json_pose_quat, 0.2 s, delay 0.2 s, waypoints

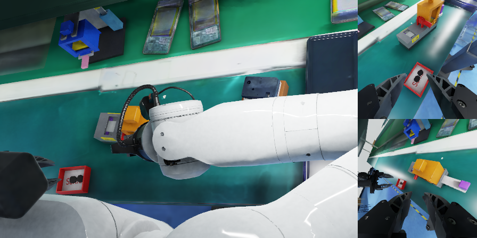R 227 126 145, 18 72 -67, 39 -68 -62, 29. L 173 411 80, 38 -45 -81, -77 -64 0, 45. Camera 19 -339 817, 32 48 -82, 17 -88 -45
{"right": {"position": [0.227, 0.126, 0.145], "rotation": [0.373, -0.901, -0.152, -0.160], "gripper": 0.029}, "left": {"position": [0.173, 0.411, 0.080], "rotation": [0.130, 0.861, -0.403, 0.282], "gripper": 0.045}}

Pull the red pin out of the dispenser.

{"right": {"position": [0.230, 0.151, 0.126], "rotation": [0.383, -0.908, -0.099, -0.139]}, "left": {"position": [0.174, 0.410, 0.080], "rotation": [0.131, 0.862, -0.400, 0.282], "gripper": 0.046}}
